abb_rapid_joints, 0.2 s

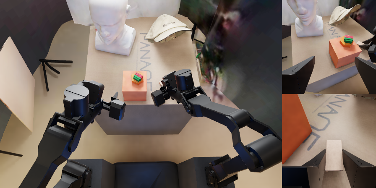R joints 22 95 39 13 -5 -5, 371 -82 35, 64 36 -67, 49 -87 0, 24. L joints -21 46 40 -26 1 1, 271 142 197, 78 -32 -53, -38 -93 0, 69. Camera -8 24 785, 41 0 -91, -1 -100 -1
T_ROB_R: MoveAbsJ [21.9,95.2,39.3,13.2,-5.4,-4.9], vmax, fine, tool0;
T_ROB_R: g_MoveTo 24.2;
T_ROB_L: MoveAbsJ [-21.3,46.3,39.7,-25.5,1.1,0.6], vmax, fine, tool0;
T_ROB_L: g_MoveTo 68.5;

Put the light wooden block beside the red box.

T_ROB_R: MoveAbsJ [21.7,96.2,38.9,14.6,-5.8,-4.9], vmax, fine, tool0;
T_ROB_R: g_MoveTo 19.4;
T_ROB_L: g_MoveTo 69.5;
